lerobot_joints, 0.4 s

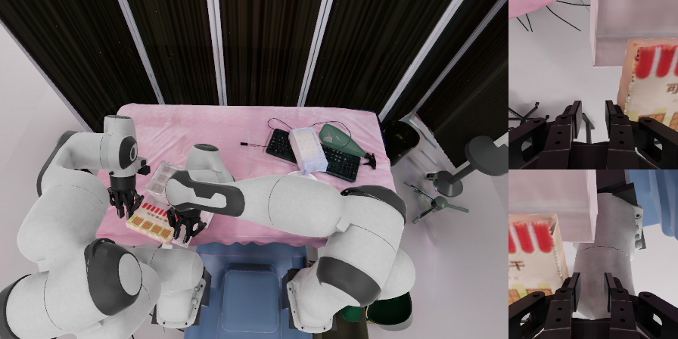R joints 50 -7 10 -137 46 118 8, 116 215 266, -56 28 -78, -37 -93 -7, 25. L joints 0 -29 21 -151 25 86 -20, 182 412 274, -62 9 -78, -25 -97 8, 25. Camera -112 -8 1159, 48 -1 -88, 3 -100 2
{"right_j1.pos": 50.0, "right_j2.pos": -7.3, "right_j3.pos": 10.0, "right_j4.pos": -136.9, "right_j5.pos": 46.3, "right_j6.pos": 117.6, "right_j7.pos": 8.4, "right_grip.pos": 29, "left_j1.pos": -0.1, "left_j2.pos": -29.2, "left_j3.pos": 21.0, "left_j4.pos": -150.5, "left_j5.pos": 24.6, "left_j6.pos": 86.0, "left_j7.pos": -20.3, "left_grip.pos": 29}

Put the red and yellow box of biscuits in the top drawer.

{"right_j1.pos": 50.2, "right_j2.pos": -6.2, "right_j3.pos": 10.6, "right_j4.pos": -136.5, "right_j5.pos": 46.3, "right_j6.pos": 120.5, "right_j7.pos": 8.6, "right_grip.pos": 30, "left_j1.pos": -0.6, "left_j2.pos": -28.9, "left_j3.pos": 20.9, "left_j4.pos": -152.3, "left_j5.pos": 23.4, "left_j6.pos": 88.1, "left_j7.pos": -20.9, "left_grip.pos": 29}
